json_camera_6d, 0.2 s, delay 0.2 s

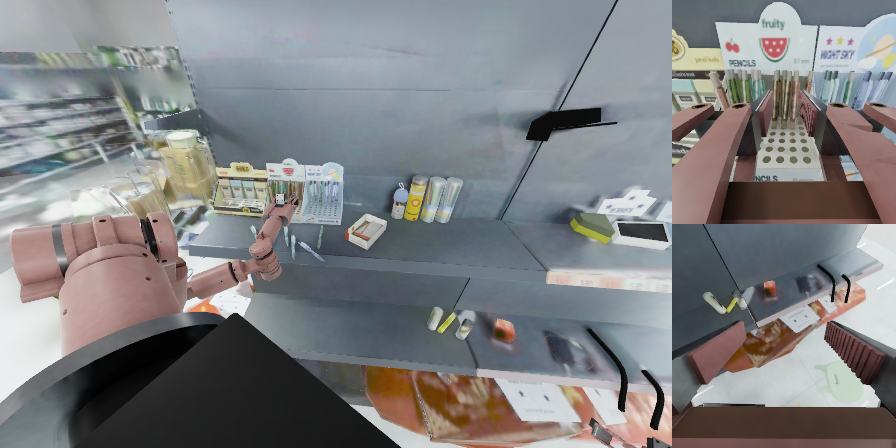R 684 516 559, 39 21 90, 83 34 -44, 81. L -180 -110 879, 6 -53 85, 100 3 -5, 28. Base. Head 34 34. Camera 529, 0 -82 -58
{"right": {"position": [0.684, 0.516, 0.559], "rotation": [0.402, -0.914, 0.044, 0.829, 0.344, -0.441], "gripper": 0.081}, "left": {"position": [-0.180, -0.110, 0.879], "rotation": [0.000, -0.847, -0.531, 0.998, 0.030, -0.047], "gripper": 0.028}, "base": [0.000, 0.000, 0.000], "head": [0.599, 0.599]}

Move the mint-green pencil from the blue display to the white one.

{"right": {"position": [0.684, 0.516, 0.559], "rotation": [0.401, -0.915, 0.043, 0.829, 0.343, -0.442], "gripper": 0.081}, "left": {"position": [-0.096, -0.136, 0.886], "rotation": [-0.018, -0.875, -0.484, 0.998, 0.016, -0.065], "gripper": 0.039}, "base": [0.000, 0.000, 0.000], "head": [0.598, 0.599]}
